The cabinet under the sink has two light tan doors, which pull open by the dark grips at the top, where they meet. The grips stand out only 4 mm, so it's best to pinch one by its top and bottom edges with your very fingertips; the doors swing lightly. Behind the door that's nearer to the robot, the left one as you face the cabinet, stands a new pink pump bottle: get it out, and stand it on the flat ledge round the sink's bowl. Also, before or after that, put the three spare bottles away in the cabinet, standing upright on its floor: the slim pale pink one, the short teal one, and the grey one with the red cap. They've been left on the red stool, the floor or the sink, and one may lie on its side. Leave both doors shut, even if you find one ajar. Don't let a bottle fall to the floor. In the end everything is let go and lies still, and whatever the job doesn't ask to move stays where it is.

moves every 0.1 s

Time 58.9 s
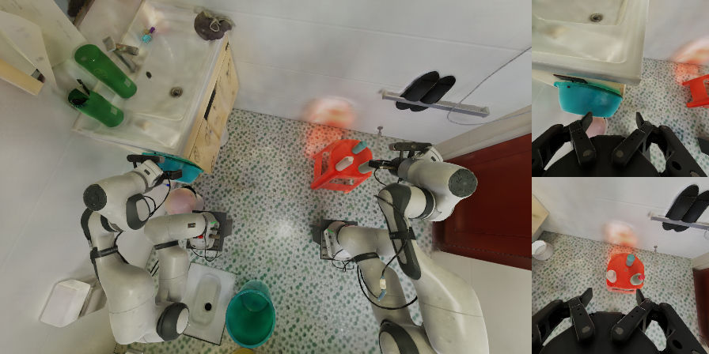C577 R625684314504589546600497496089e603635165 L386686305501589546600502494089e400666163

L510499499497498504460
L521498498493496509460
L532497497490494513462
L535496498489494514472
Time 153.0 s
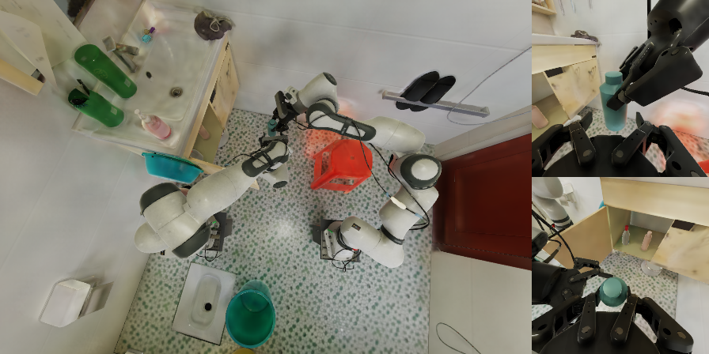C577 R501704370436576488482500598051e632654296 L503713370490537592600502510089e435617251

L499503508
L500503508
L501502507
L501501505
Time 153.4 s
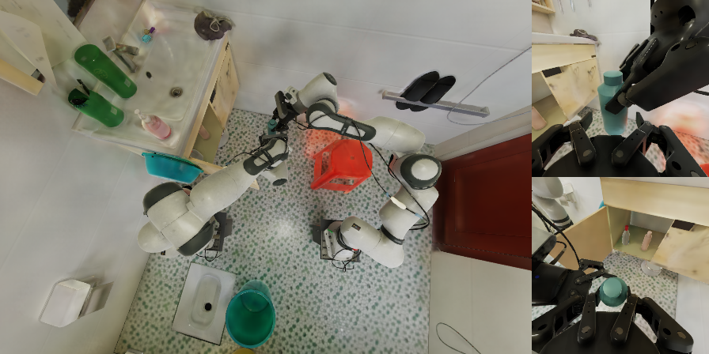C577 R501704370436576488482500598051e632654296 L502714373490537592600502509089e437618251

L500501503500501500460
L500500501500501500460
L500500500500500500460
L500500500500500500460
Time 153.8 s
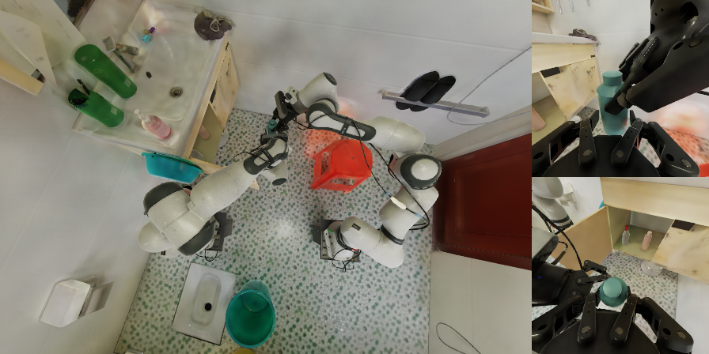C577 R501704370436576488482500598051e632654296 L503715373491537592600502509062e437618252

L500500500500500500460
L500500500500500500460
L499500500500500500460
L499500500500500500460
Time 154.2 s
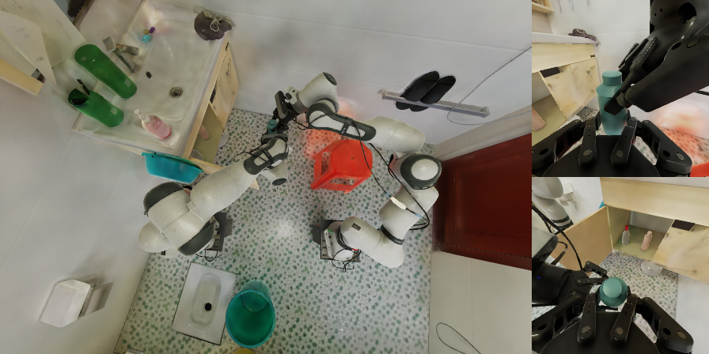C577 R501704370436576488482500598051e632654296 L503715373491537592600502509051e437618252

L499500500500500500460
hold
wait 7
R500500500500500500520
R500500500500500500520
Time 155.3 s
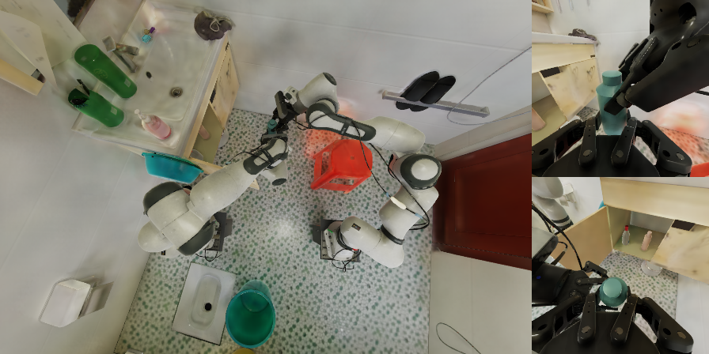C577 R501704370436576488482500598055e632654296 L502715373491537592600502509051e437618252

R500500500500500500520
R500500500500500500512 L502499500
L505497499
L502499500
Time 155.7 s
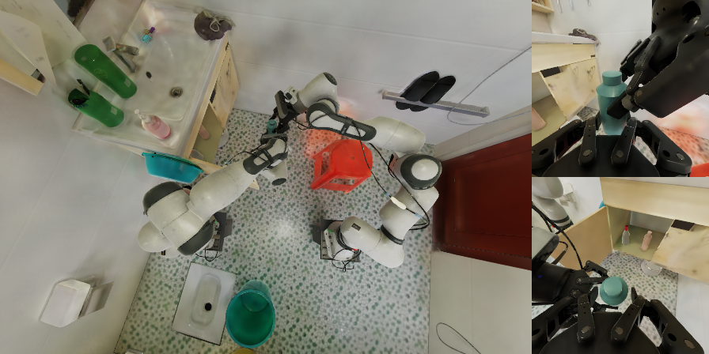C577 R502704370436576488482500598071e633654296 L502715373491537592600502509051e437618252

hold
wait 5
R509489502 L489500496
R519477504 L478500493
R520478502 L478499492
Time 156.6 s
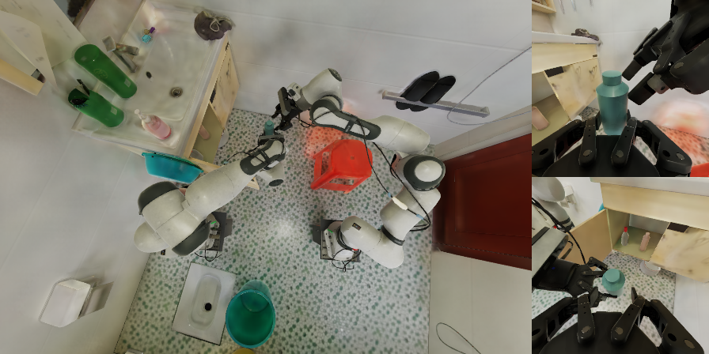C577 R504700371436576488482500598071e634653295 L499715372491537592600503509051e435617252

R521482500500500500519 L477500494499497499490
R521484500500501500519 L474503494499493499490
R520486501500501500516 L478504494499494500490
R525494497500502500506 L478504496499491499490
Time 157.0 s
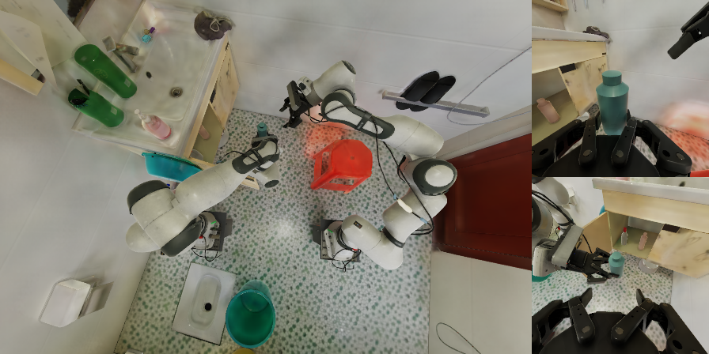C577 R514692372436576489484500599090e639650291 L489716370485539591599502515051e429614252

R524504495500504500500 L474507500498486498490
R532509495500506500500 L465513500497481499490
R535510493500507500500 L467514500496481499490
R530512493500507500500 L469514500497480499490
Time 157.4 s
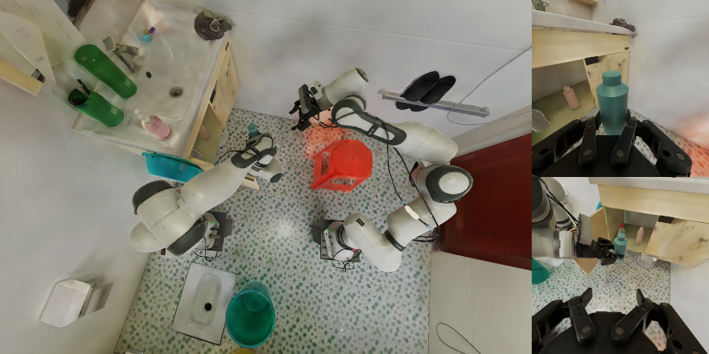C577 R527696370435576494492501600090e650649284 L475721370462543582591500542051e433616253

R529512493501507500500 L470516500498481499490
R530511493501506500500 L472519502499482500490
R531512493500506500500 L473522502499482500490
R530512494500507500500 L474524503499482500490
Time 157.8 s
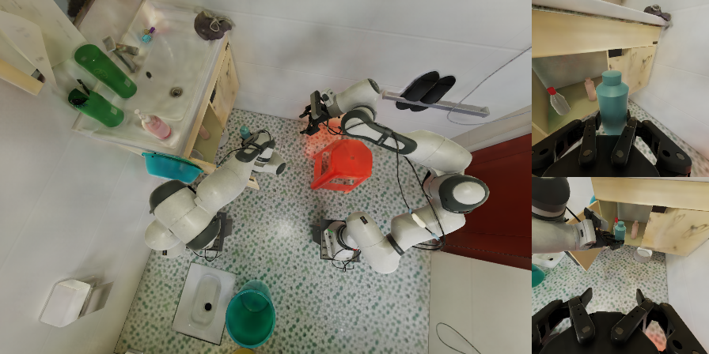C577 R540701368435576500501501600090e659649275 L462729370442544569577500564051e442622255

R530511494500507500500 L476525503499483500490
R530511493501507500500 L478526504500483501490
R530511493501506500500 L479527504500484501490
R529511493501506501500 L481528504500484502490
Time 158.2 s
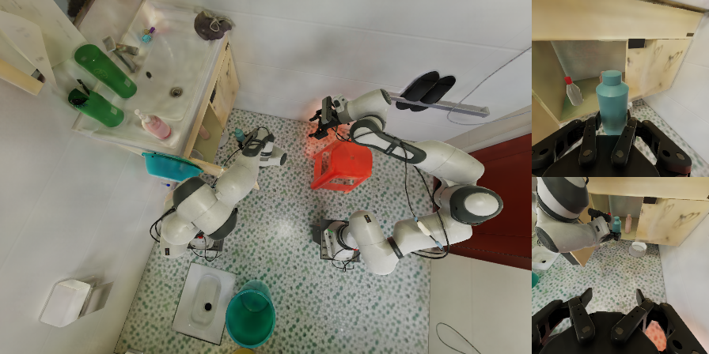C577 R552706366435576507511500599090e666649265 L452740372427544553560501580051e452632260

R529511493500506501500 L481529504500484502490
R530511494500507500500 L481528505501484502490
R529511494500506500500 L482529505501485501490
R514506496501503500500 L481528504501485501490
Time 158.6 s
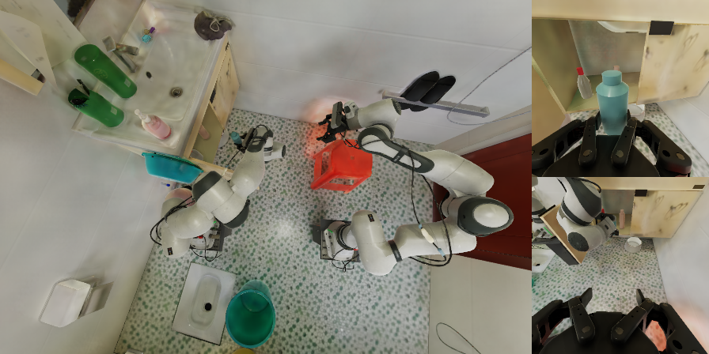C577 R564710364436576512519500598090e671650257 L444752373417542536540501592051e459645268

R503502499 L481528504500484502490
R496499501 L481529504500484502490
R499499501 L482529504500485502490
L479525504501486501490
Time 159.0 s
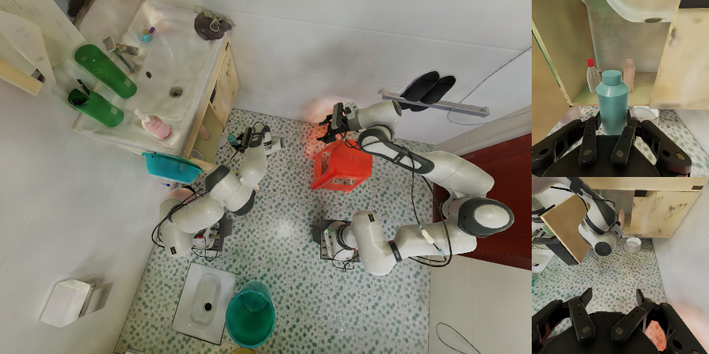C577 R564710364436576513519500598090e672650256 L435763375410539518520501598051e462658278

L477523503501487501490
L474521503500489501490
L472519502500490501490
L470516501500492501490
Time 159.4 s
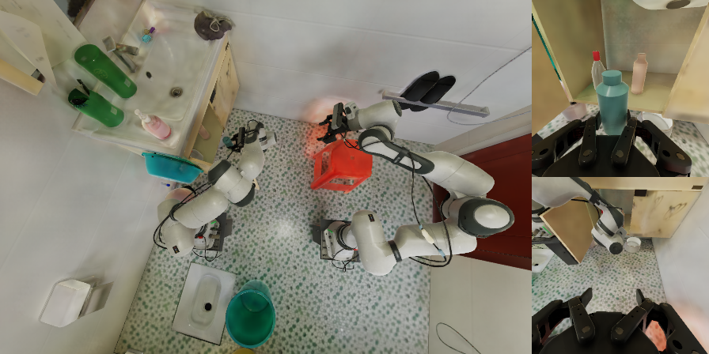C577 R564711364436576513519500598090e672650256 L424772376407538504504501600051e461667286

L468513501500494501490
L467510500500496500490
L466508500500497500490
L465505499
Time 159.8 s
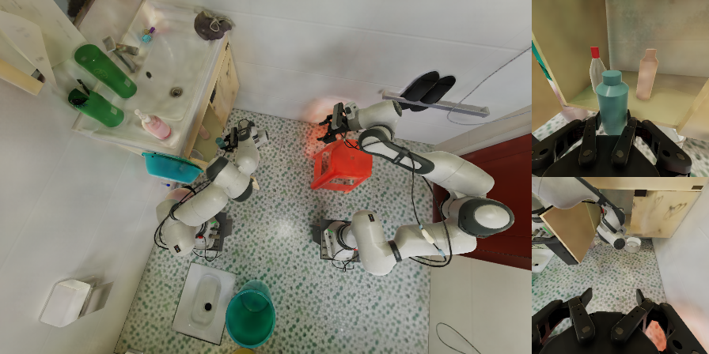C577 R564710364436576513519500598090e672650256 L412776376407537499499501600051e459669290

L465503499
L464502498e491489506
L464501498e490489507
L479500499
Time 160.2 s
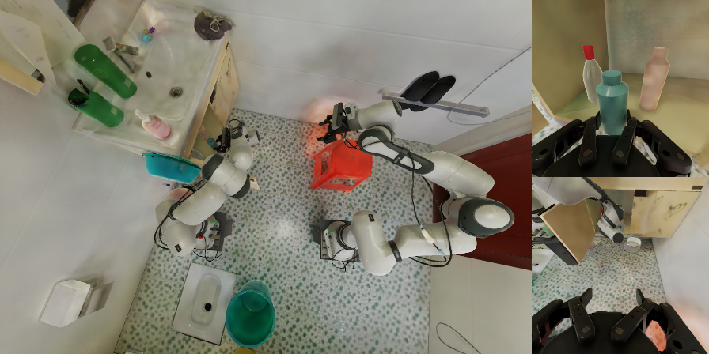C577 R564710364436576513519500598090e672650256 L397777376407537498498501600051e456666292

L483501499
L483500498
L477501498
L484501500
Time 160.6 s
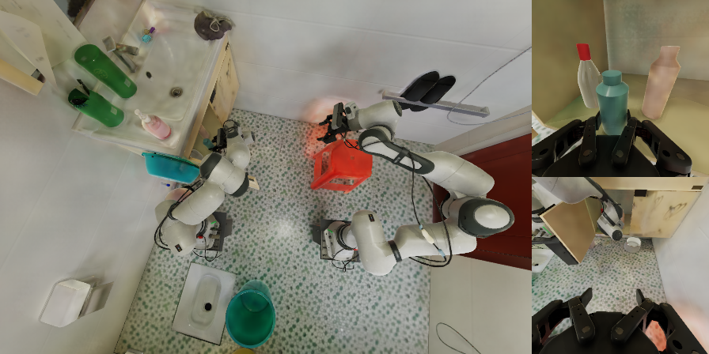C577 R564710364436576513519500598090e672650256 L389778376407537498498501600051e454666294

L491502500
L493504498
L490506498
L491506500
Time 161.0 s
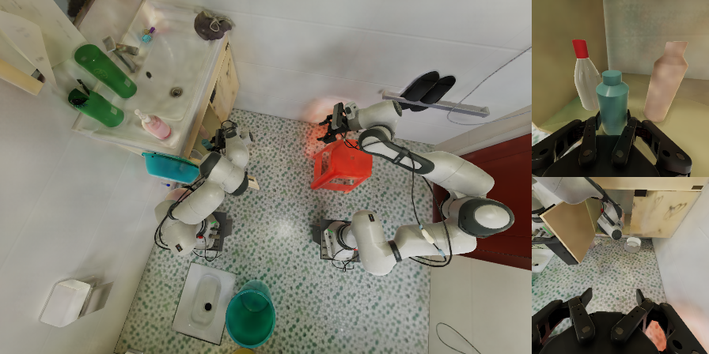C577 R564710363436576513519500598090e672650256 L386780376407537498498501600051e454666295

L495502501
L498503500
L499505500
L498508500
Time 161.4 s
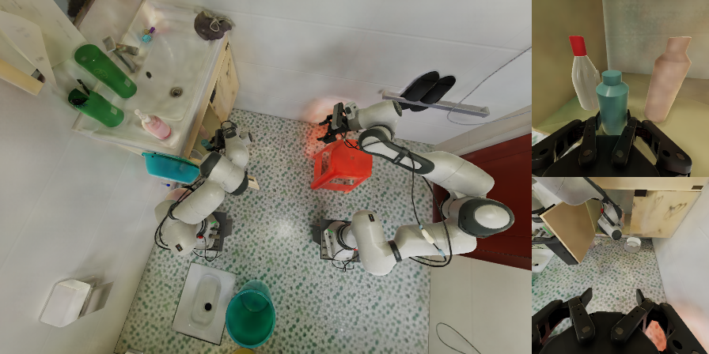C577 R564710363436576513519500598090e672650256 L385781376407537499499501600051e453667295

L499508500
L499504500
hold
L500502499
L500502499
L500502499
L500501499
hold
L500501499
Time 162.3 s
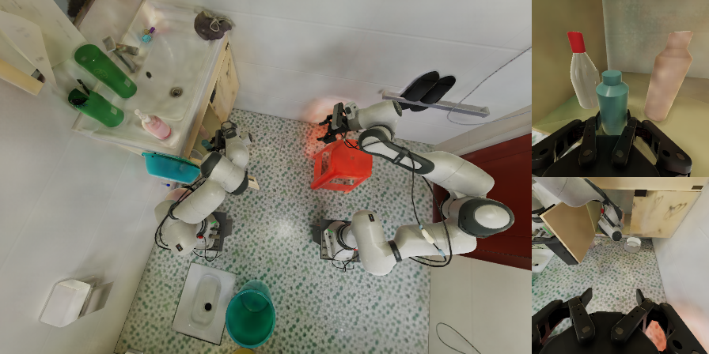C577 R564710363436576513519500598090e672650256 L385782376407537498499501600051e453669296

L500501499500499500522
L500501499500499500522
L500501499500500500522
L500499501500501500515
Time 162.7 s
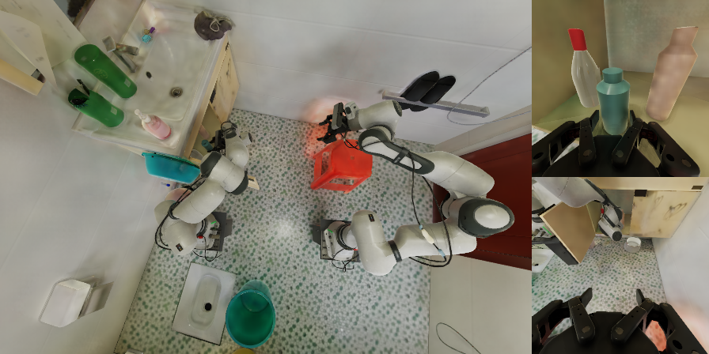C577 R564710363436576513519500598090e672650256 L385783375407537498498501600070e453669296

L500497502501501500506
L499498500
hold
hold
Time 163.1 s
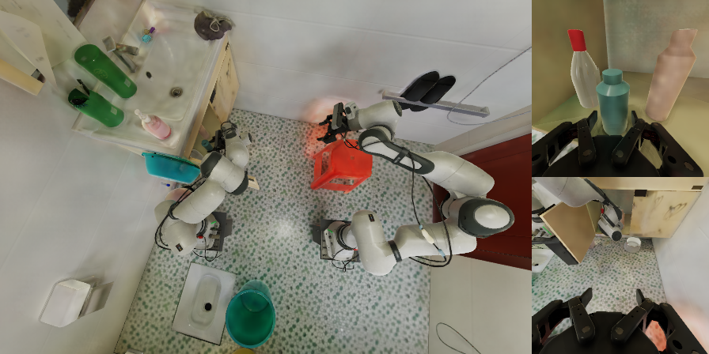C577 R564710363436576513519500598090e672650256 L385783376407537498498500600073e453668296

hold
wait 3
L513495501
L525490501
L535485500
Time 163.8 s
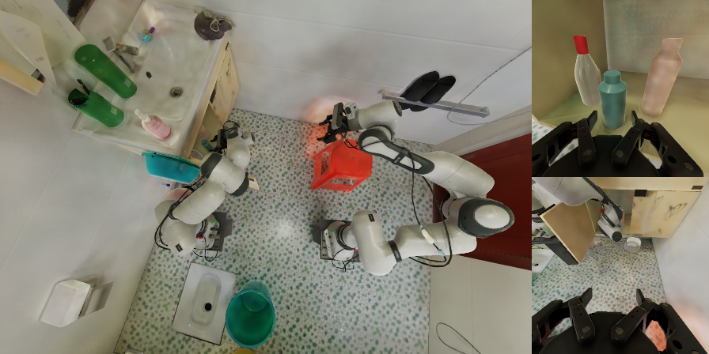C577 R564710363436576513519500598090e672650256 L389781376407538499499500600073e454667295

L534487498
L532490499
L532491500
L534492500
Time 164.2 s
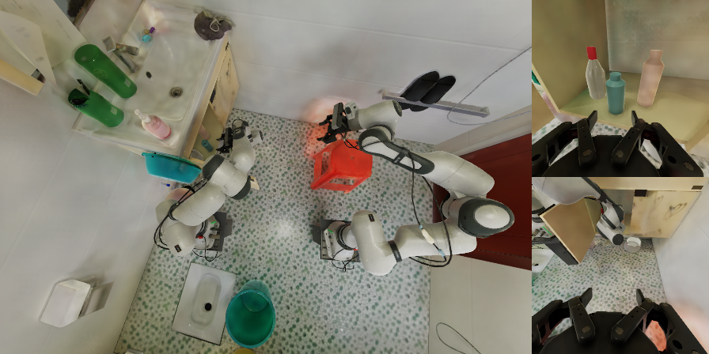C577 R564710363436576513519500598090e672650256 L405775376407537499499500600073e457666291

L535494499
L534494499499499500460
L534494500499499500460
L533491498499501500460
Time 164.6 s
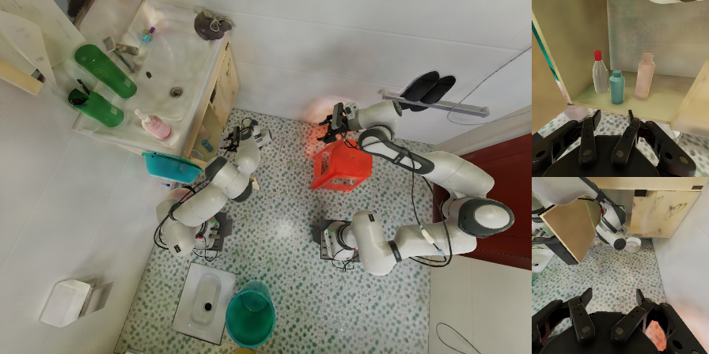C577 R564710363436576513519500598090e672650256 L419772376407538499499500600055e459666289

L532489496499503499460
L532480491498506498460
L533472487498509497460
L530461482498513496469
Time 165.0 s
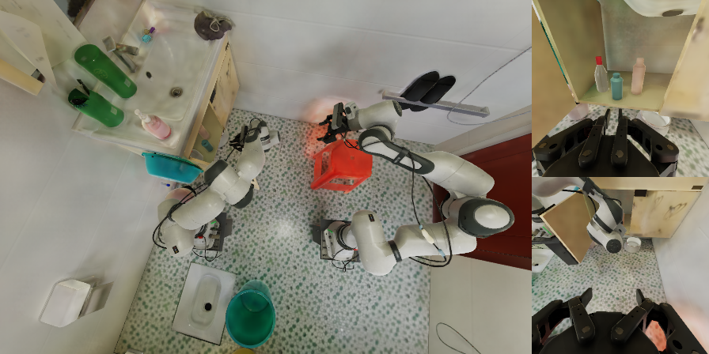C577 R564710363436576513519500598090e672650256 L433762373409540508510502599017e460658281

L527458478497516495479
L523455476497517494489
L522454477497517494500
L523455478497518495500
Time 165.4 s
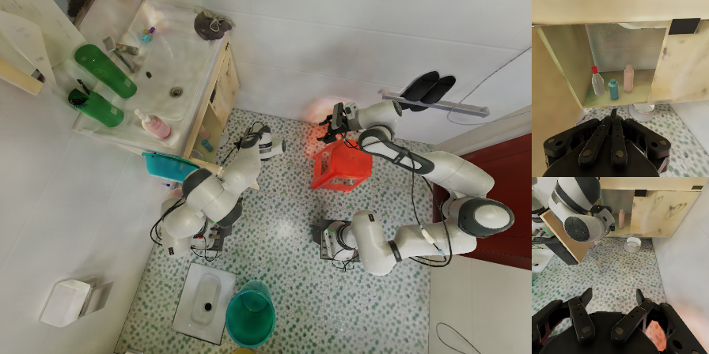C577 R564710363436576513519500598090e672650256 L443746365416548526531504595000e454637268

L524455477497518495500
L524455478497518495500e451455477
L523455478497517494500
L523454478497517494500
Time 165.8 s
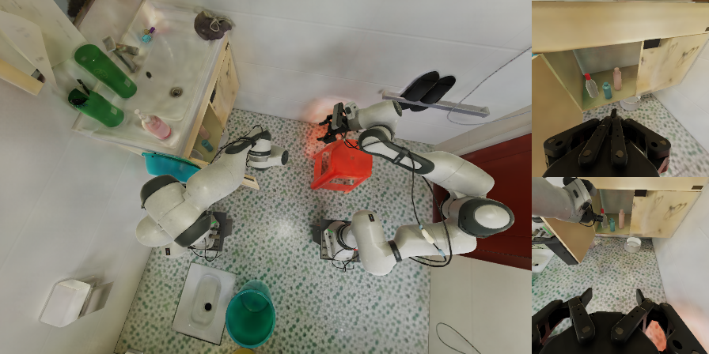C577 R564710363436576513519500598089e672650256 L454727356429555544555504583000e435618257

L524455477497517495500
L523456475497517496500
L521458473497518496500
L517464469497518496500
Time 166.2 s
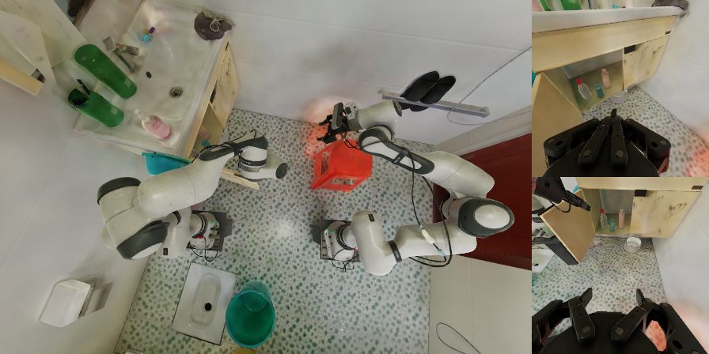C577 R564710363436576513519500598089e672650256 L465709346447563557575503566000e411608253

L513468466497517496500
L508477468497515497500
L505481470497514498500
L502487470497513499500
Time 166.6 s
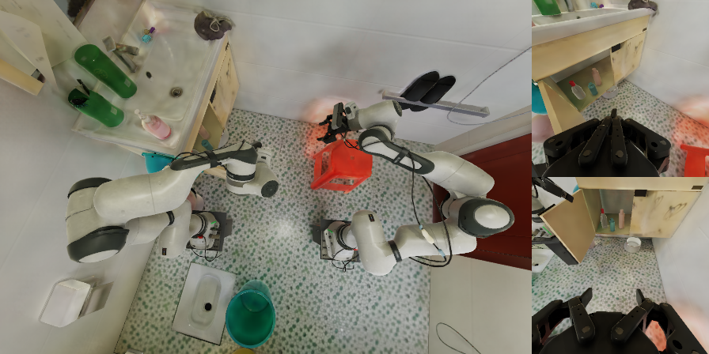C577 R564710363436576513519500598089e672650256 L470699333465568565589502546000e388607252

L501488468497513499500
L499490467497512499500
L497493467498512499500
L496495466498511499500
